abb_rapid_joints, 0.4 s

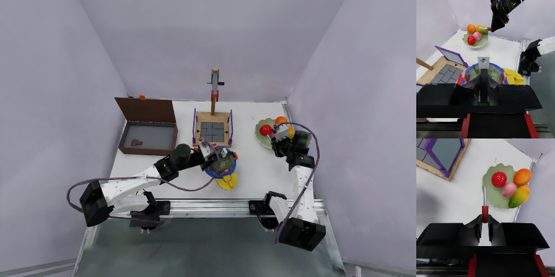R joints -15 52 49 -39 -21 -33, 267 -334 198, 75 15 -64, 36 -91 21, 16. L joints -56 64 42 11 12 5, 190 -29 246, 36 -91 -19, -93 -36 -3, 18. Camera -132 25 973, 50 -2 -87, -1 -100 2
T_ROB_R: MoveAbsJ [-15.3,52.5,48.9,-39.0,-20.6,-33.0], vmax, fine, tool0;
T_ROB_R: g_MoveTo 15.5;
T_ROB_L: MoveAbsJ [-56.5,64.4,42.1,10.8,12.2,5.0], vmax, fine, tool0;
T_ROB_L: g_MoveTo 17.9;

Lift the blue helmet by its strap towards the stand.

T_ROB_R: MoveAbsJ [-26.5,51.1,39.1,-38.7,-23.5,-32.6], vmax, fine, tool0;
T_ROB_R: g_MoveTo 0.0;
T_ROB_L: MoveAbsJ [-64.1,66.7,41.2,20.7,-6.0,1.6], vmax, fine, tool0;
T_ROB_L: g_MoveTo 0.0;
